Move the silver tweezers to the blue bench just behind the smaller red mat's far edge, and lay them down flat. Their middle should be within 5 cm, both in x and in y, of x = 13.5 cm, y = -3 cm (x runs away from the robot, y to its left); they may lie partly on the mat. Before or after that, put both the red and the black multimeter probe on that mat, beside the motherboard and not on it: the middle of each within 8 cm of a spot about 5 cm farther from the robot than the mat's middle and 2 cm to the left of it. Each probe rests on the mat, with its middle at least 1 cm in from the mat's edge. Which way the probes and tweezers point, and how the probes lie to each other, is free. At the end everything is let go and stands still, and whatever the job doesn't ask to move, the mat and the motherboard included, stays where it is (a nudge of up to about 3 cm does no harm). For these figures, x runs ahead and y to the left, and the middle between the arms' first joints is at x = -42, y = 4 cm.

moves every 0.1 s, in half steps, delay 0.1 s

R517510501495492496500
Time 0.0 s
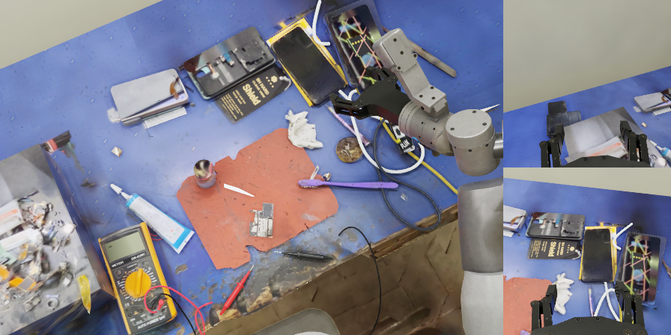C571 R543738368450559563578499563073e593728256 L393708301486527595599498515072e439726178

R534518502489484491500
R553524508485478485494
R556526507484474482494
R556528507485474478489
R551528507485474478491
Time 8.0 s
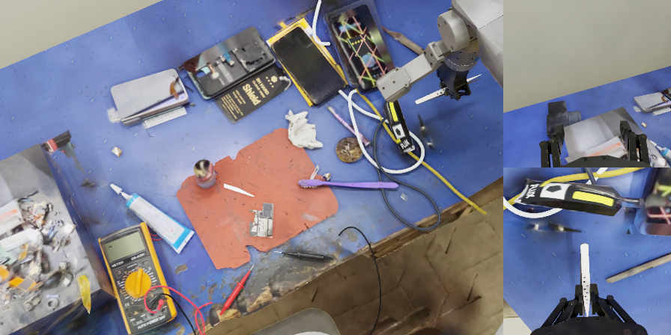C571 R591765379515598508458499591009e613677304 L393708301486527595599498515072e439726178

R440492502502488501493e481486518
R423488508502484501493
R452492505502492501493
R452496501502492501493
R441496501500488500493
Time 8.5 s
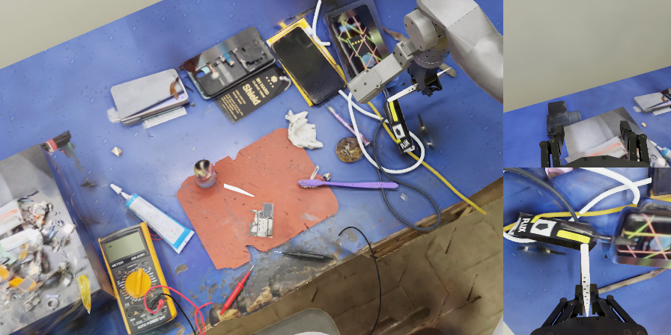C571 R578763380514598510451498587009e608676308 L393708301486527595599498515072e439726178

R422494499501484503493
R452496501502490501493e483484514
R452498499502490501493e482482516
R441494501503486499493
R423494497501482503493
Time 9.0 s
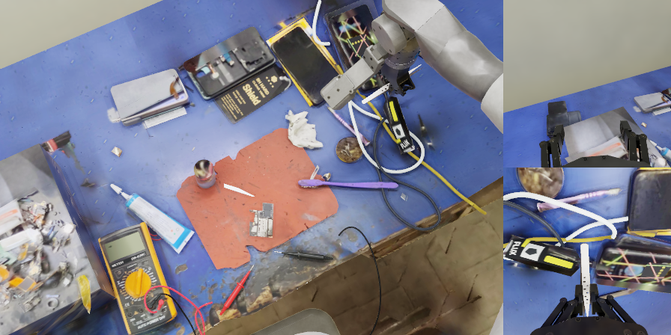C571 R562762380512598513441497581009e602675312 L393708301486527595599498515072e439726178

R453496497499488502493
R454498495500490500493
R439500495502486501493e471486518
R423500493502482501493e463484521
R457496499503490499493
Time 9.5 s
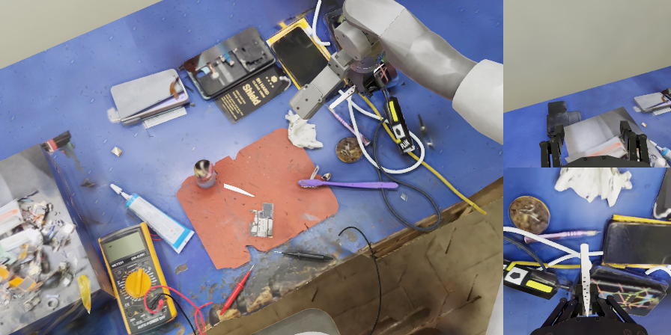C571 R547762378509598515432496573009e595674315 L393708301486527595599498515072e439726178

R453498497502490501493
R440502493502486501493
R423502491501482503493
R454500495501490503493e473484512
R456500496502490501493e471480511
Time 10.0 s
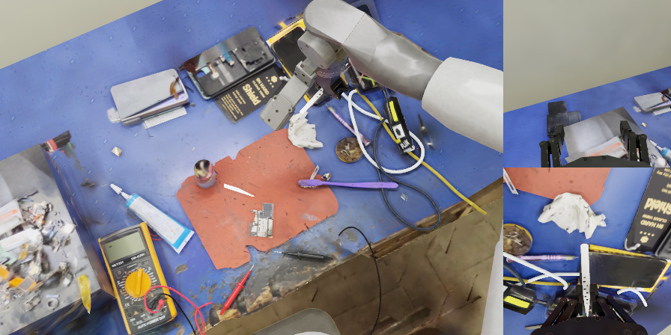C571 R534763377506598516425494566009e588674318 L393708301486527595599498515072e439726178

R443500495503486499493
R422502488501482503493
R456502492500488500493
R457504493500490500493
R441506490502488501493
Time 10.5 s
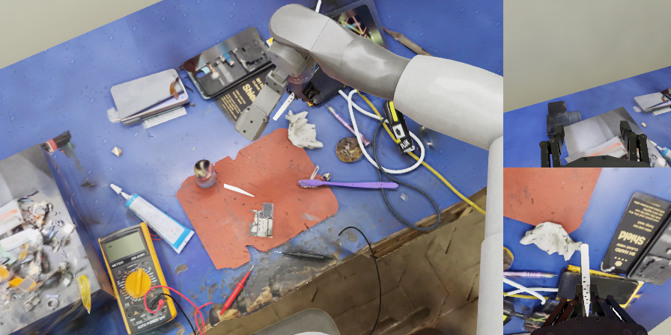C571 R520763375504598518418493557009e579672320 L393708301486527595599498515072e439726178

R424508485501484503493e448492508
R455506489499490502493e467486505
R461504494503490499493
R444508489502488501493
R426512479501484503493
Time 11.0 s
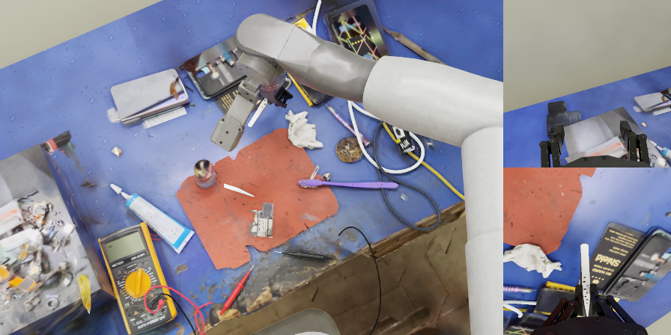C571 R505765372501598519413491548009e570672321 L393708301486527595599498515072e439726178

R457508488500490500493
R458512486500492500493
R444516482500490500493
R429520472499486502493e444504493
R459512484499492502493e465496496
